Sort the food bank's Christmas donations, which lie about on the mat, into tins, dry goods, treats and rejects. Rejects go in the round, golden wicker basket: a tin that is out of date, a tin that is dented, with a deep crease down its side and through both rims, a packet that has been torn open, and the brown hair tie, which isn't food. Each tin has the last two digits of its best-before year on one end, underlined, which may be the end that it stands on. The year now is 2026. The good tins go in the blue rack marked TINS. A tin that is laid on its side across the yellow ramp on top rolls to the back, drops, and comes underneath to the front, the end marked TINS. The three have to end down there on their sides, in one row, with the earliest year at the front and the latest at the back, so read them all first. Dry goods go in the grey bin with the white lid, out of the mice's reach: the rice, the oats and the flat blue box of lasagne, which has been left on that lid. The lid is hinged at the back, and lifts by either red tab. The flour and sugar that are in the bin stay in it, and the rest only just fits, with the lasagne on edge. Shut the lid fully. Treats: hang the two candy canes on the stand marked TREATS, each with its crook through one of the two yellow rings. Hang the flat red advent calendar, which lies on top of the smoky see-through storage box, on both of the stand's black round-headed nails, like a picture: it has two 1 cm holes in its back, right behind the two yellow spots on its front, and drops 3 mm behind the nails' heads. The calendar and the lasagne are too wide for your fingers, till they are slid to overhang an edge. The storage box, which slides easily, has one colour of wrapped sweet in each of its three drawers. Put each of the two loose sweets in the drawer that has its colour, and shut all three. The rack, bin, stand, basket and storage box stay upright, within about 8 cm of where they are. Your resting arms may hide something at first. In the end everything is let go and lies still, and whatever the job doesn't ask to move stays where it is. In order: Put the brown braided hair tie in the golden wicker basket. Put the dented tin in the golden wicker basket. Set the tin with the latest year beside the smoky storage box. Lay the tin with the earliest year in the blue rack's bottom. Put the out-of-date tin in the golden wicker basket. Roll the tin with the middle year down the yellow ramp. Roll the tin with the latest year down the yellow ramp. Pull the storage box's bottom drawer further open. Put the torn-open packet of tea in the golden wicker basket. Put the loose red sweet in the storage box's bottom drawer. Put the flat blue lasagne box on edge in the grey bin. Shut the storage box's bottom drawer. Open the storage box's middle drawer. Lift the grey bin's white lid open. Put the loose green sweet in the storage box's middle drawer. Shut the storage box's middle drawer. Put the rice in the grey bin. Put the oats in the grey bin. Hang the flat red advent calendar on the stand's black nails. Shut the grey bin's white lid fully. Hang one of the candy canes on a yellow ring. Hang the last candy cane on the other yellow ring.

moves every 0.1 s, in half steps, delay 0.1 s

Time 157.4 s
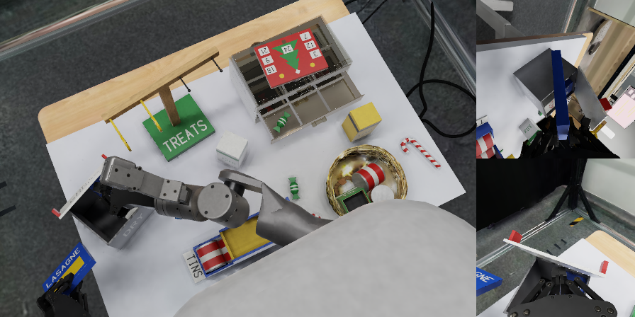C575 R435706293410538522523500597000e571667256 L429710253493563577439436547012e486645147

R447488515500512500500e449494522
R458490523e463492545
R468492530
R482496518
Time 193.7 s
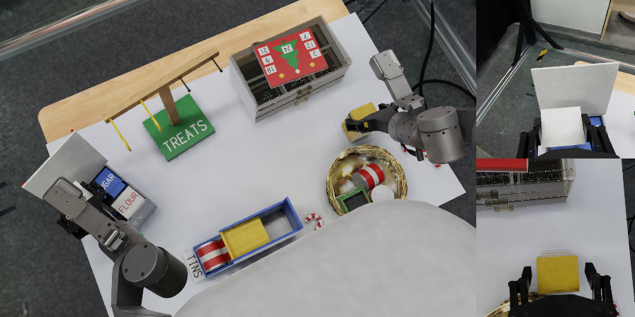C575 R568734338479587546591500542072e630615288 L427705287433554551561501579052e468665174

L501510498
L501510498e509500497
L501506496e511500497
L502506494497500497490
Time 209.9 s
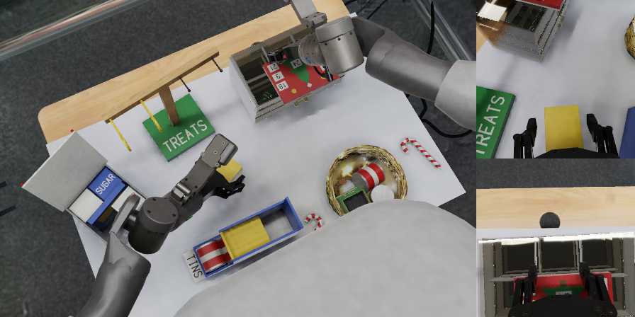C575 R527725371477587544589501546057e603639298 L496732308544571555578499438068e436660202

R507502492
R504502495
R503502497
hold
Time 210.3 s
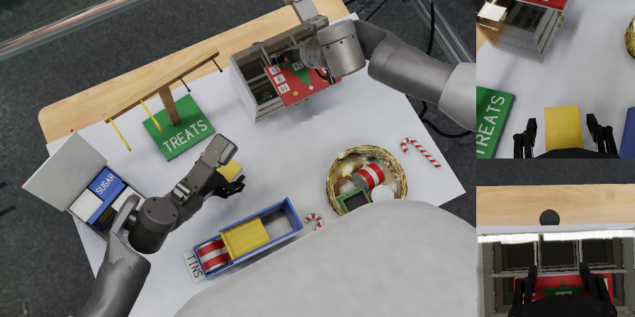C575 R527725370477587544589500546057e604639297 L496732308544571555578499438068e436660202

hold
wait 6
R499470504502502501471 L500500500499500502460
R497440510501502502471 L500500500499500502460
R492422514503502505480 L500500500500500500460
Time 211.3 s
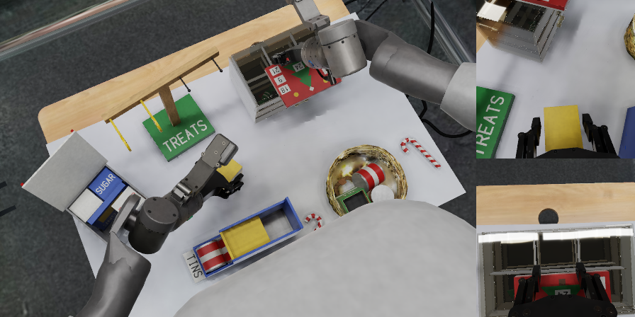C575 R528722370477587544589500545040e605638297 L496732308544571555578499438051e436660202

R494444513 L500500500502500501460
R495472503504510516500 L500502500502500501460
R500488494503520526500 L500502500500500500460
R508500486503524530500
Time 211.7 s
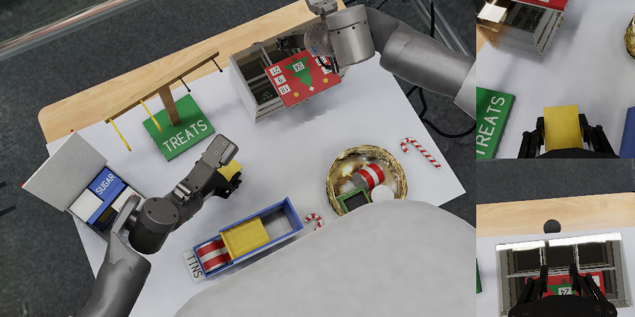C575 R527713371473584547592507540028e609636296 L496732308544571555578500438045e436660202

R508502481503522530500
R508506480503518526500 L494472498
R506504481502516521500e521512465 L490442497
R506502481502516520500e517512465 L489420501
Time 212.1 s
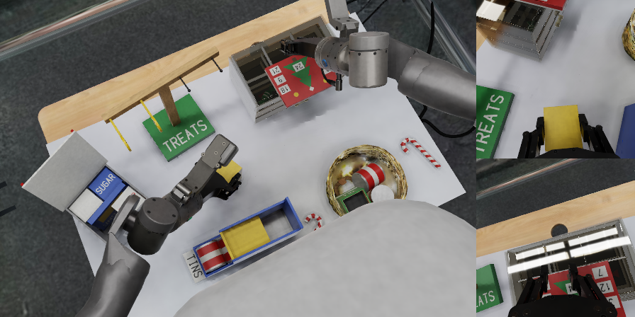C575 R528713369465576554593525526028e615637289 L495730307544571554578499438045e435659202

R502502486500510513500 L493444504
R503502484500508513500 L474456496501500498490
R504496487503512518500 L457456485497500495490
R508502480502514520500 L440450484
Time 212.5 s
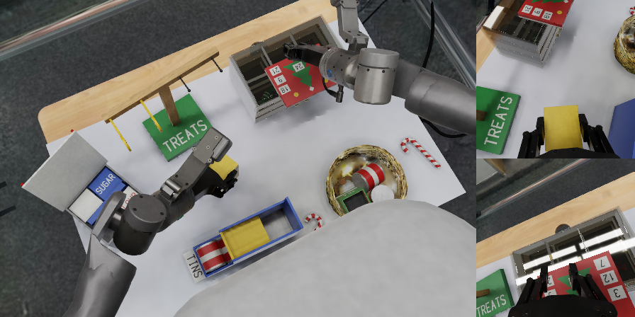C575 R529713366461571559592535518028e618638284 L492719306546571554578497437045e430656199

R505502485502510513500 L459464490501498498490
R507502483500510513500 L460468488499498498490
R505498483503512518500 L452466479497498497490
R507502477502514520500 L436462478497498497490
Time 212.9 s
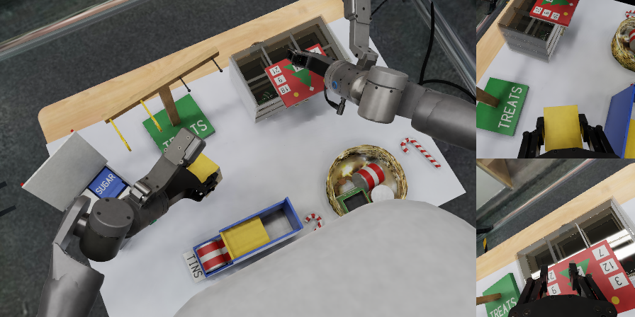C575 R531713363459565563589545511028e620639280 L483711302547571553578495438045e424651194

R505502483500510513500 L457472485
R503500482500510513500 L454476486499500498490
R503496482503512518500 L448472478497500495490
R506502475502514521500 L430472476
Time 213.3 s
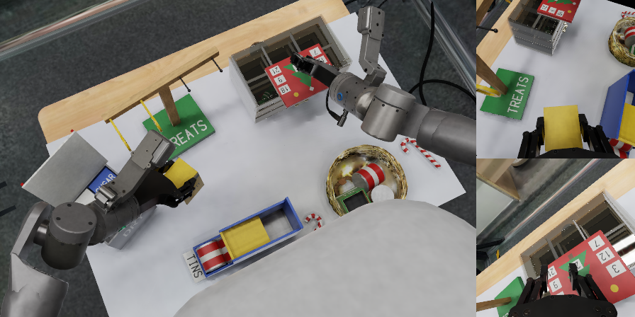C575 R532712360458560568584554504028e622640276 L474706298549570551578491438045e418645190

R503504482502510515500 L453480483498498499490
R503502482500510513500 L453484482497498497490
R505498483503514518500 L444484477497500495490
R506500479502514521500 L427486473497498497490
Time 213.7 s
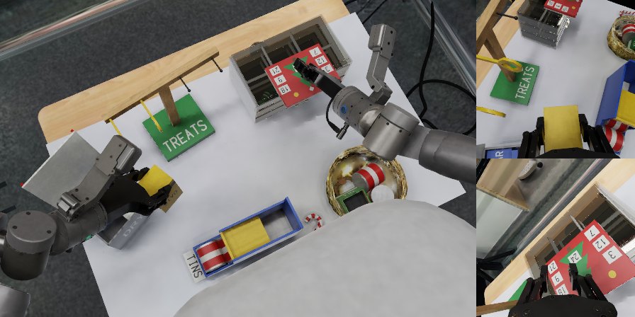C575 R534712357457554573577564498028e623641271 L464702294551570550578487438045e414638185

R503504482500510515500 L447494482e492480479
R507502485502510513500 L447498482499498498490e496482480
R505498483503514518500 L441498476497498495490
R509504478500516519500 L421500470495496496490
